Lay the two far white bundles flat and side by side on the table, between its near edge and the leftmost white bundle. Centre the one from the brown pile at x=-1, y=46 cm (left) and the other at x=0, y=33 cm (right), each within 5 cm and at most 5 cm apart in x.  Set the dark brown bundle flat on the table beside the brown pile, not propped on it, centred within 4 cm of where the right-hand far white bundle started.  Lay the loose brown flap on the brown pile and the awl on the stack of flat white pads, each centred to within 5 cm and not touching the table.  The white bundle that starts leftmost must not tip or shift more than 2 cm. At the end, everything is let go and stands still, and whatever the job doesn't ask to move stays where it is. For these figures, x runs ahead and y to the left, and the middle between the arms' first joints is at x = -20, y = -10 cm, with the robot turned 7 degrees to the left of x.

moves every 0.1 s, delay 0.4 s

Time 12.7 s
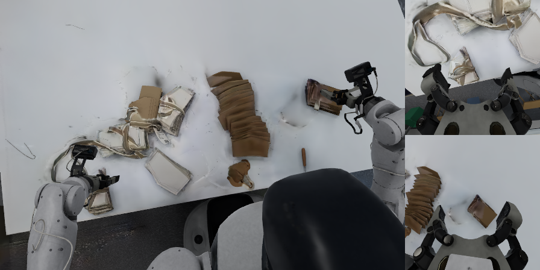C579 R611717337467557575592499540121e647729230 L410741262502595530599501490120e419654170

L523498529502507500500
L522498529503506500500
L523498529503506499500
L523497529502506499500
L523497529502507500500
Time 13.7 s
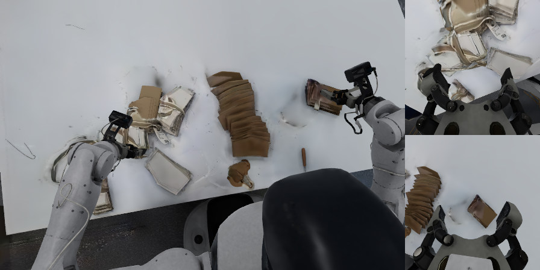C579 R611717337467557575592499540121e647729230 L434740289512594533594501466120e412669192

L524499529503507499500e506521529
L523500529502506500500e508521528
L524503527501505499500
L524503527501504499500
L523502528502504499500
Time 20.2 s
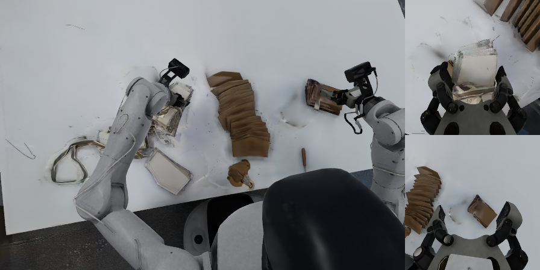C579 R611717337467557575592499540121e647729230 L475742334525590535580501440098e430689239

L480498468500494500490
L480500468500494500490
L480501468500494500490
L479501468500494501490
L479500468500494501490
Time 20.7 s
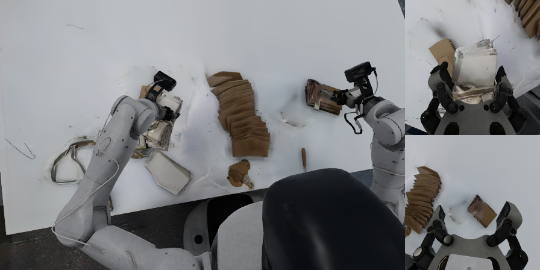C579 R611717337467557575592499540121e647729230 L465736319522590537585501448098e420685225

L479500468500494500490
L479501468500493500490
L479501467499493500490
L479501467499494500490
L478500468500494501490
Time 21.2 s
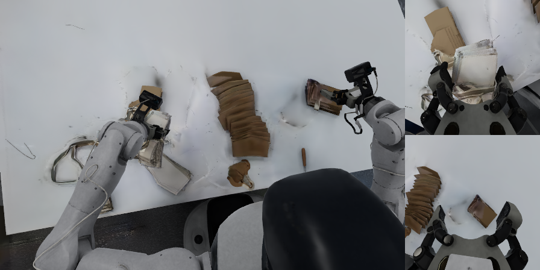C579 R611717337467557575592499540121e647729230 L456736304518590539590501457098e414678207

L479502467500493501490
L480502466499493500490
L479502466499494500490
L479501467499494501490
L479502466499493501490
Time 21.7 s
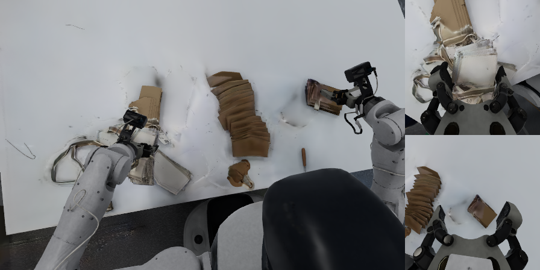C579 R611717337467557575592499540121e647729230 L446736288514590542594501467098e413666189

L480502466499493500490
L479503466499493500490
L481512470500493500490
L483520472500494500490
L489530479499497500490
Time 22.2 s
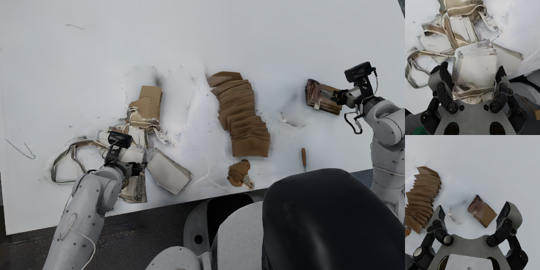C579 R611717337467557575592499540121e647729230 L436736272509590543597501478098e418653173

L494533488
L498523494
L499520497
L498520500
L500521498e493504513
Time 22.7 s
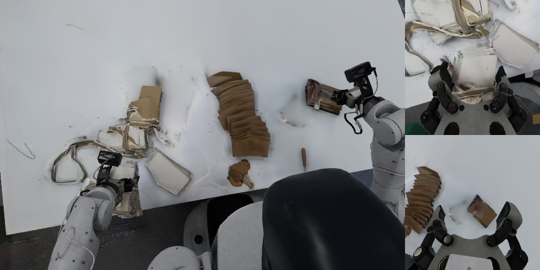C579 R611717337467557575592499540121e647729230 L428744261505590544599502485098e423646166

L500517498e495502511
L499514498
L499511500
L499509499
L499508499
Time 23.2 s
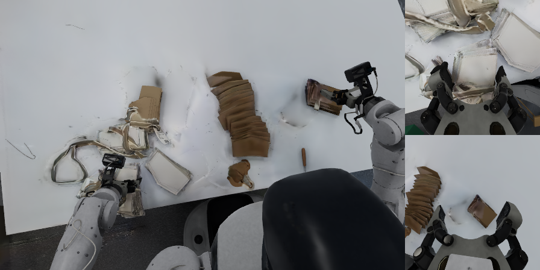C579 R611717337467557575592499540121e647729230 L428754260505590543599501486098e420649170

L498508499
L499507499
L499507499
L499506499
L498503499499499500520
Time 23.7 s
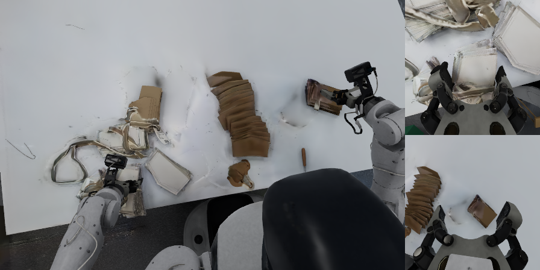C579 R611717337467557575592499540121e647729230 L428759260505590543599501485098e419650173

L499501500499499500520
L499500500500499500517
hold
hold
hold
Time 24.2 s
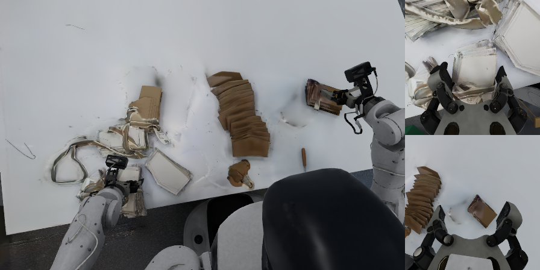C579 R611717337467557575592499540121e647729230 L428761259505590543599501486106e418652174

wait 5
L500488500497500500500
L500475500494500501500
L507463505493504502500
L516460506492506502500
L526472508494509502500
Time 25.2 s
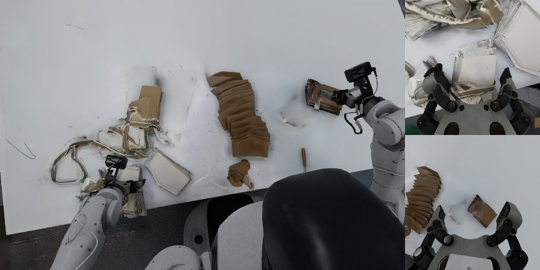C579 R611717337467557575592499540121e647729230 L428761259505591541599501487116e418651174

L532486508496512502500
L537496506496513501500
L537496506496512501500
L538497506497512501460
L537498507498512501460
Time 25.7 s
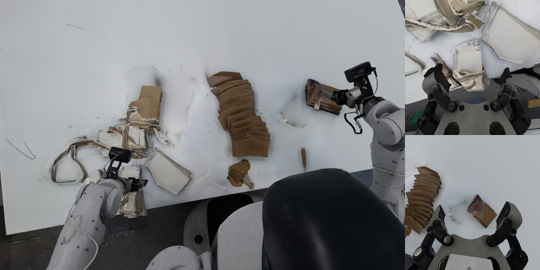C579 R611717337467557575592499540121e647729230 L435747259505596527598501478116e418651173

L537500506498513501460
L537500506498513502465
L538501505499512502477
L539501506499512501489
L538501505498513501500
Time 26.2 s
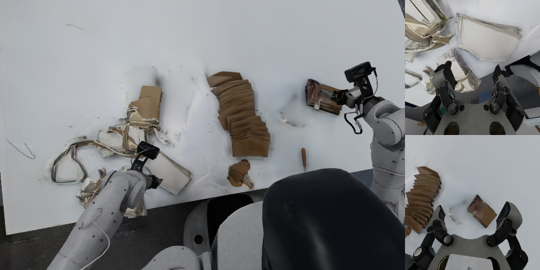C579 R611717337467557575592499540121e647729230 L452747261507598519591502459079e414661183

L538501506499513501500
L538501505499512502500
L538502504498512502500
L538502505498513501500
L537502505498512501500
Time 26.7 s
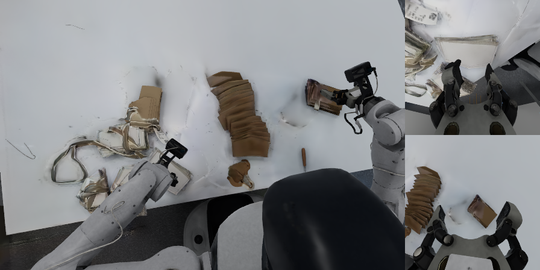C579 R611717337467557575592499540121e647729230 L470748262506599513580503440051e413675198

L537502505498512502500
L535501505499513503500
L534501506499513503500
L535502504498512502500
L534503505498512502500
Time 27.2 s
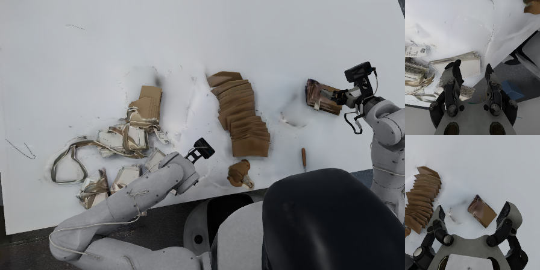C579 R611717337467557575592499540121e647729230 L488749264505600508566502425051e418687218

L534505504498512503500e529492541
L534506505498513503500e532492539
L534507505499513502500
L533510505500509501500
L532511503500507501500
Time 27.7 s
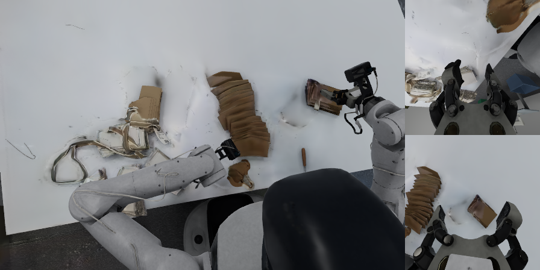C579 R611717337467557575592499540121e647729230 L506751265502600503549502413051e429685240

L521508501500504500500e521487518
L517508501500503500500e518482516
L514507505501503501500
L517508503500504500500
L514506502500503500500e516489511
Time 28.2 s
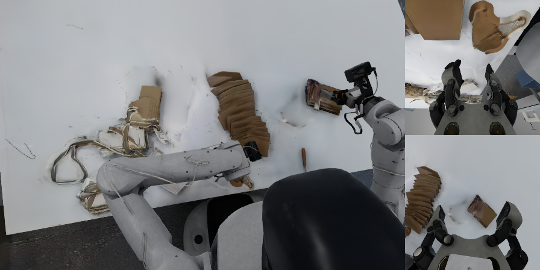C579 R611717337467557575592499540121e647729230 L522755267501600501534501406051e444684254

L511506500e515484510
L507504503501502501500
L507504502
L507503501500502500500e511487506
L507503501e512483507
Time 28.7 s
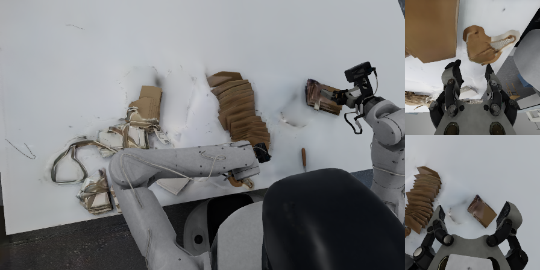C579 R611717337467557575592499540121e647729230 L529759267501600501530500405051e452679260

L504502503
L505503502501502501500
L505502501
L503501501e506491503
Le503491502
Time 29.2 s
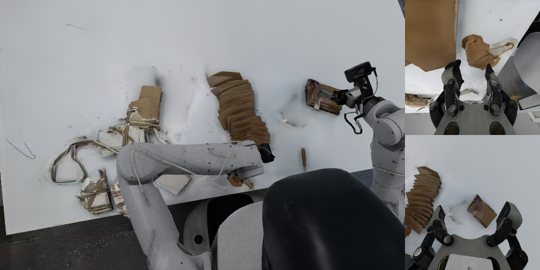C579 R611717337467557575592499540121e647729230 L532761268501600501528500404051e457674263

hold
hold
hold
hold
hold
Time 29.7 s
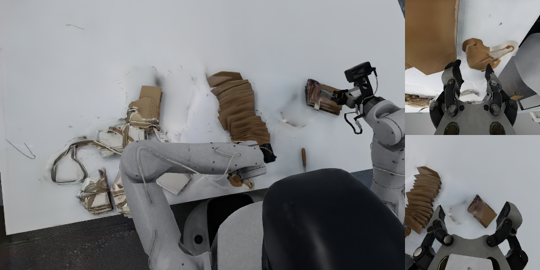C579 R611717337467557575592499540121e647729230 L533762268500600501527501404051e460672264

hold
L501502500
L501505499
L501506499500501500500
L500507498
L500508498e504495502
L500507498e504494502
L498506501
L499506501
L500507500
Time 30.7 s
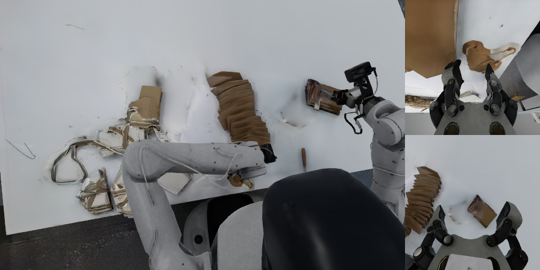C579 R611717337467557575592499540121e647729230 L534764268500600502526501403051e461672264

L500507498
L500500500
hold
hold
hold
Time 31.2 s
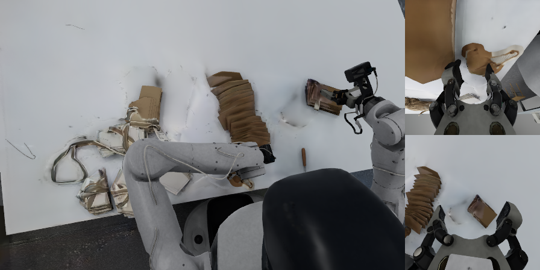C579 R611717337467557575592499540121e647729230 L534766269500600502526502403051e462671265

L500501500500500500460
L500501500500500500460
L499501502501500500461
L498502499500500501478
L498503498500500501484
L498503497499500501486
L498503497499500501488
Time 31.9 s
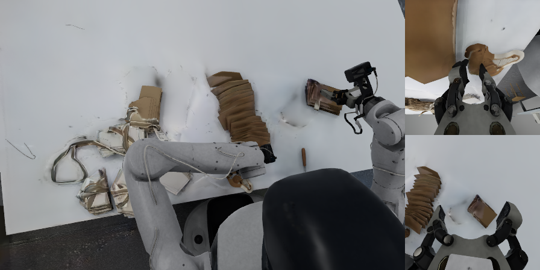C579 R611717337467557575592499540121e647729230 L534766269501600502525502403019e462671265

L498503496499500500489
L498503496499500500490
L498503495499500501491
L498503495
L498503495
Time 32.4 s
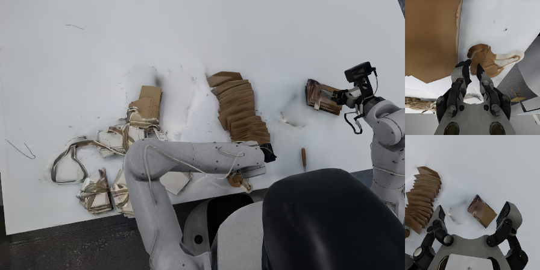C579 R611717337467557575592499540121e647729230 L534766270500600503526503403010e462671265

L498483495
L498463495
L501445501
L501439503
L501462503
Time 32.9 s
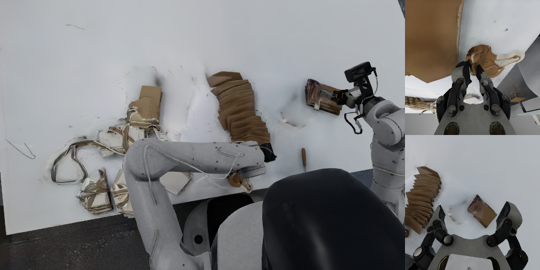C579 R611717337467557575592499540121e647729230 L534765269500600502526502404009e462670265

L501487503e498487498
Le500494499
hold
hold
hold
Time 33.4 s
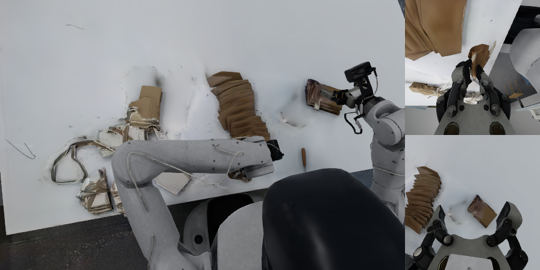C579 R611717337467557575592499540121e647729230 L534744269500600502526502403009e459660263

hold
hold
hold
hold
hold
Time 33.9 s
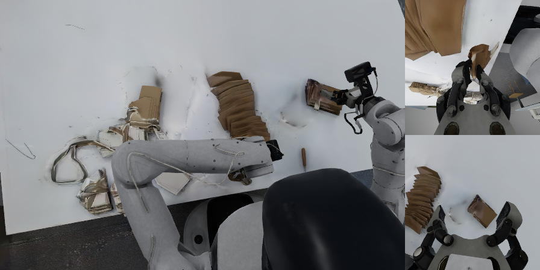C579 R611717337467557575592499540121e647729230 L534744269500600502526502403009e459659263

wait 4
L489494503501501500492
L479488506
L471484510503500500492
L469482510503501500492e475475481
L468482510503501500492e476473478
L467482512504501501492
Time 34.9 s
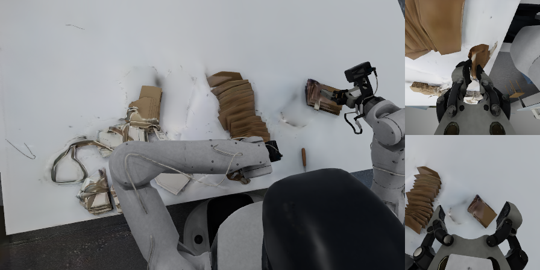C579 R611717337467557575592499540121e647729230 L531743269499600502524502403009e456657262

L467484512503501501492
L467485513503501500492
L466487514503500500492e477487475
L466488514503500501492e480487475
L466489515503501501492
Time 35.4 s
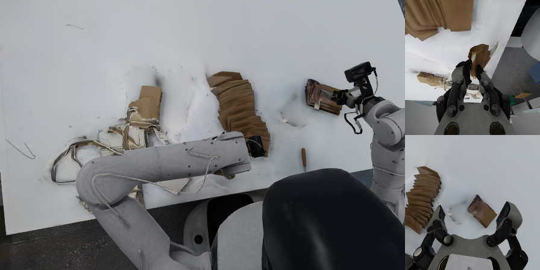C579 R611717337467557575592499540121e647729230 L516734274499600507521507402009e444648252

L466491516503501500492
L466494517504501500492
L466495519504501501492
L468496519504501500492e487499481
L468497520504500500492e489499481
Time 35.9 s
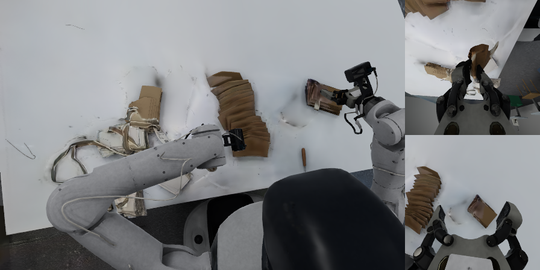C579 R611717337467557575592499540121e647729230 L500729280499599511517511402009e433645241

L466499520504500501492
L467500520503501500492
L468500520503501500492
L467501520503501500492
L467502519503501500492
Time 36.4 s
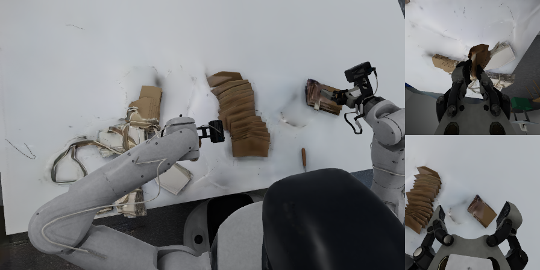C579 R611717337467557575592499540121e647729230 L484727290499598518513518403009e426646231

L467503519503500500492
L468503519503501500492
L467502519503501500492
L467502520503501500492
L468502520504501500492
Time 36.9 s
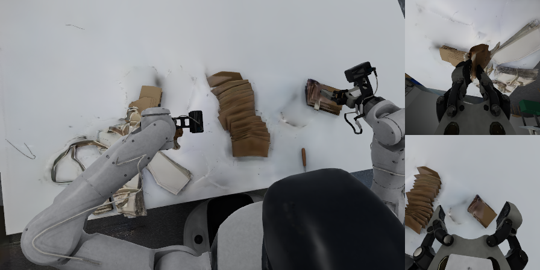C579 R611717337467557575592499540121e647729230 L468726300499597524508524403009e421649225

L472508522503500500492
L475514523503500500492
L484521523
L491526522
L496530522
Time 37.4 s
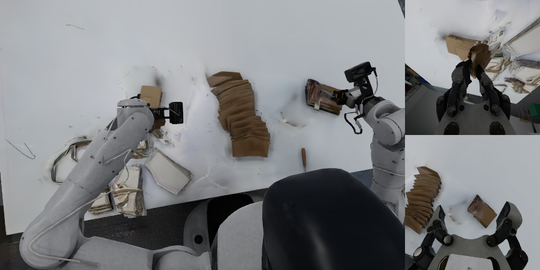C579 R611717337467557575592499540121e647729230 L453727310500595530504530405009e419653223

L497531520
L499521511
L499518508
L498518510e508500513
L499519508e509500513
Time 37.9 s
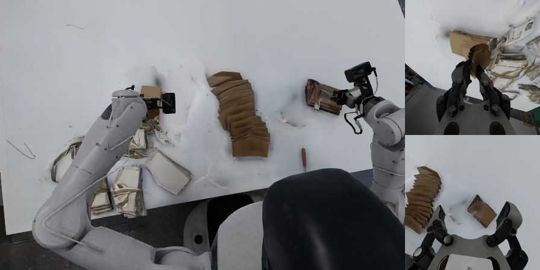C579 R611717337467557575592499540121e647729230 L447738322500595533503533406009e422657230

L497514506
L498511506
L498512503
L498510502
L498508502e505497506
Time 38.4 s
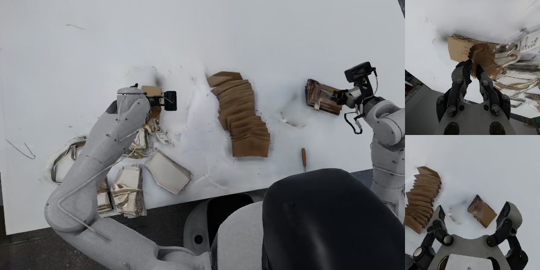C579 R611717337467557575592499540121e647729230 L448747327500595532504532405009e425659237

L499507503e506496507
L498505503
L498506503
L498506502
L498504500499500500524
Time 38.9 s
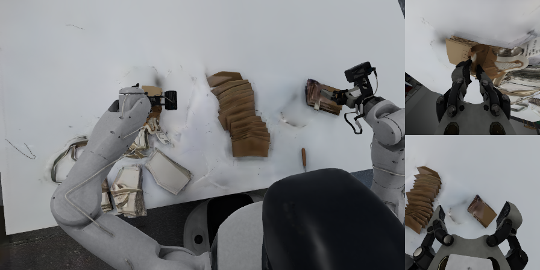C579 R611717337467557575592499540121e647729230 L448752328500595532504532405009e427660239

L498503500499500500524
L498503499500500501519
L499502499
L499502499
L498501500
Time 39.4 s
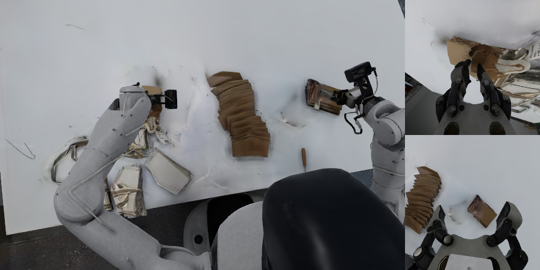C579 R611717337467557575592499540121e647729230 L447753329500595532504532405020e428660241

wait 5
R501504500499497499500 L499488499
R503508501499493499500 L499475499
R507514502498489498500e522483493 L495464499500497498500
R509517502498488498500e527477493 L491461498501494496500
R510514501498493497500 L492474499501495497500
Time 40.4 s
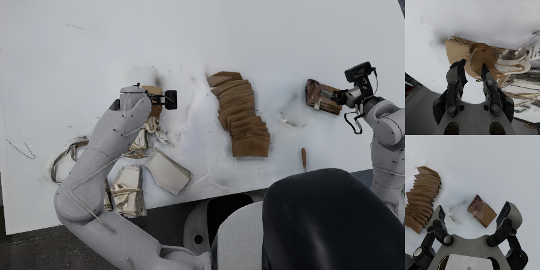C579 R611717337467557575591499541121e647729229 L447753329499595532503532405032e428660240

R508515501497491497500 L493483497501492495500
R506517501497486497500 L490486493501487492500
R510520503497486497500e518479505 L482485492501483491500e492492483
R509519503497486498500e518477506 L481487491501483491500e492493483
R511521502496486496500 L478488490501484492500
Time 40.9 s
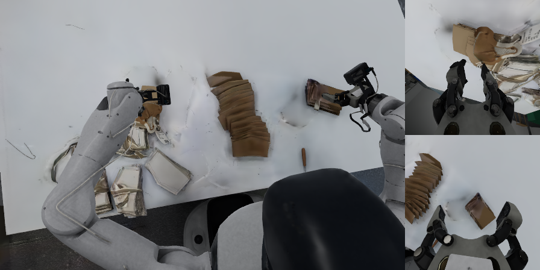C579 R613723337455560567582498557121e655723228 L443741327500595531512531406032e425655235

R511520503497485497500 L479489489501484492500
R510519503498485497500 L480489490501483491500
R510519503497486497500 L480489490500483491500
R509518503497486498500e505481520 L478488490500483491500
R509517504497486498500e525436518 L478488491501483491500
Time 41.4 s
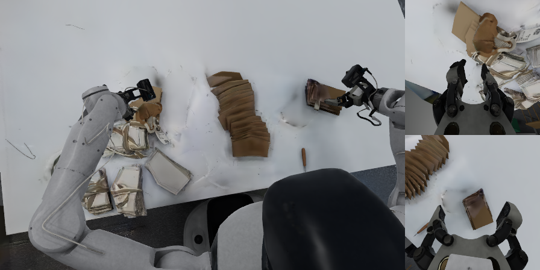C579 R616733337442565549563498577121e660714232 L433735322505594533543527414032e421654227

R509514503498492496500 L478488491502483491500
R518511499498494495500e523424511 L488492495501491495500
R522512498499497495500e513436510 L488492494501491495500
R518505499499496498500e507445511 L494494497501493496500
R519503499e504452509 L487492495501490495500
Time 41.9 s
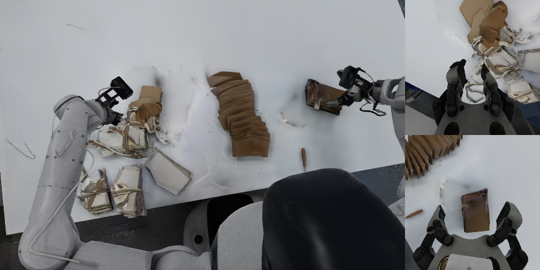C579 R616741338433567531542499591121e664703241 L422731316510593535571518432032e417655218

R518500500e502458508 L487491494501488494500
R518498500e501465506 L486492495501490495500
R517497501e500473504 L490493496501492495500
R513496501e500482502 L491492497501492496500
R507496502 L491493497501493496500
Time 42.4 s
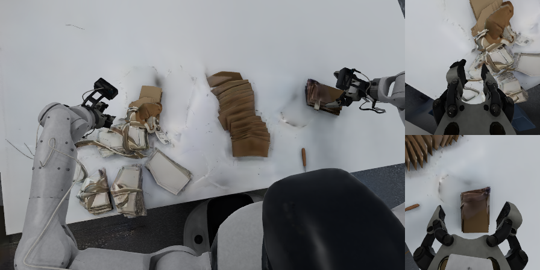C579 R616745338433570525535500594121e668684246 L416729312512592537583511446032e415656213

R500497502 L494493499501495497500
L494494499501495498500
L496494500501496498500
L496494500501497497500
L496494500501496497500
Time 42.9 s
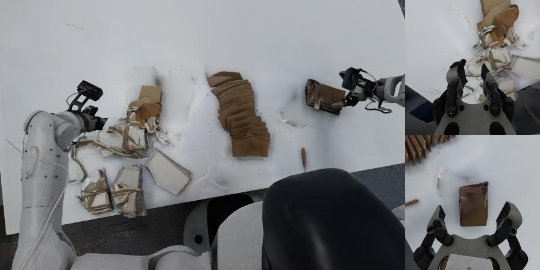C579 R621744338434570526536500593121e668675247 L411727309513591538591505458032e414657209

L496494500501496498500
L498495501
L500495502
L501496502
L501496503
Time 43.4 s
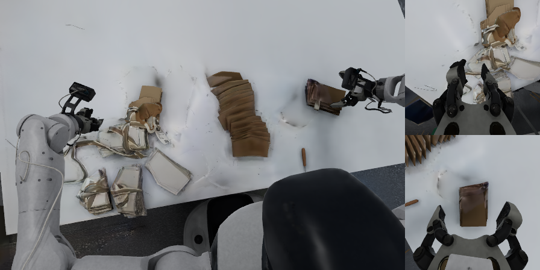C579 R621744338434570526536500593121e668675247 L408726308514591539594501465032e414658207

L501496503
L501496503
L502497502
L501499502
L501499501
Le499504499
hold
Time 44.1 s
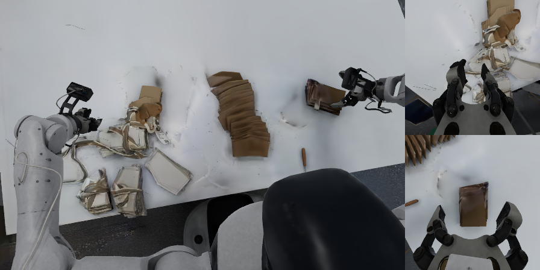C579 R621744338434570526536500593121e668675247 L407725308514591540594501467032e414658207

L500502499
L499502499
hold
hold
hold
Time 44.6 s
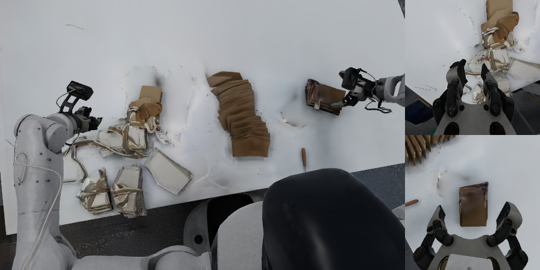C579 R621744338434570526536500593121e668675247 L408724309514590540594501466032e414658207

hold
hold
R500510500
R500521499
R500531497
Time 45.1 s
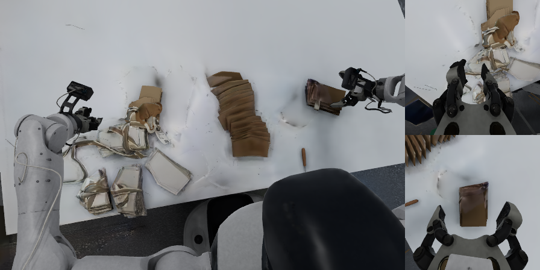C579 R621744338434570526536500593121e668675247 L408724309514590540594501466032e414658207

R500533497
R500531498
R500529498
R500520498
R500512497
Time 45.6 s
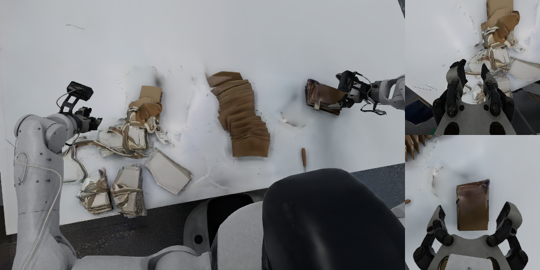C579 R621752338434570527536499593121e667676249 L407724308514590540594501466032e414659207

R500505499499500500460
R500502499499500500460
R499501499500500500460
R500501499500500500460
R500501499500500500460
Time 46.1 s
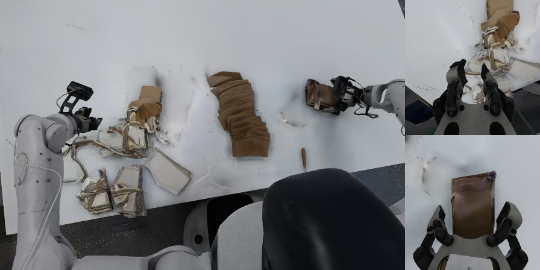C579 R621761338434570526536499593116e665679252 L407724308514590540594501466032e414659207

R500501499500500500460
R500499499
R500498499
R500489499
R500481500
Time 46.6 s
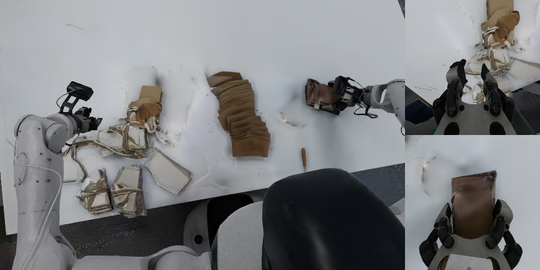C579 R621761338434570526536500593094e665679252 L407724308514590540594501466032e414659207

R500469502
R500464503
R500475503
R500488502
R500497500
